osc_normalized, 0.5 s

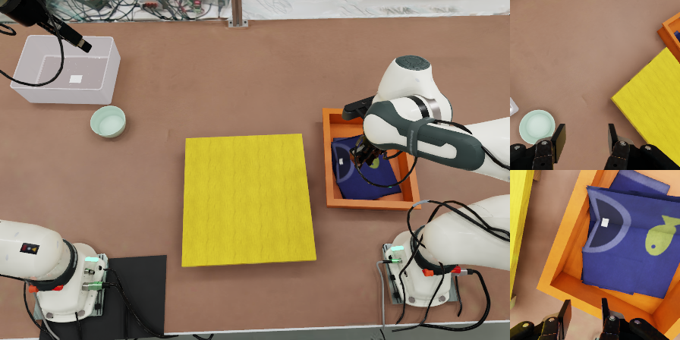R 239 -352 180, -21 4 -98, 38 -92 -11, 37. L 456 378 452, 9 -41 -91, -63 -73 27, 50. Camera -159 -10 1099, 39 -2 -92, -4 -100 1

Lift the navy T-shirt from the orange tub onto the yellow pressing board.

[-0.021, 0.019, -0.088, 0.005, 0.003, -0.015, 0.17, -0.002, 0.000, 0.003, 0.000, 0.000, 0.000, -0.14]
